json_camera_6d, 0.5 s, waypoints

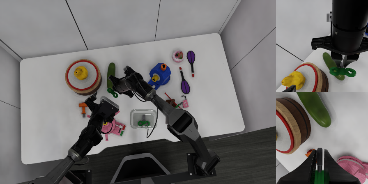R -110 -18 1155, -44 12 89, 72 63 28, 8. L -156 37 1037, 7 -57 82, 68 62 38, 84. Camera 1257, 0 -27 -96
{"right": {"position": [-0.110, -0.018, 1.155], "rotation": [0.530, -0.767, 0.362, 0.724, 0.631, 0.277], "gripper": 0.008}, "left": {"position": [-0.156, 0.037, 1.037], "rotation": [0.725, -0.532, -0.437, 0.685, 0.622, 0.380], "gripper": 0.084}}

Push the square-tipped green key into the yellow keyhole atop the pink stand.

{"right": {"position": [-0.139, -0.016, 1.111], "rotation": [0.454, -0.742, 0.492, 0.648, 0.655, 0.389], "gripper": 0.000}, "left": {"position": [-0.154, 0.038, 1.041], "rotation": [0.767, -0.486, -0.419, 0.638, 0.649, 0.414], "gripper": 0.085}}
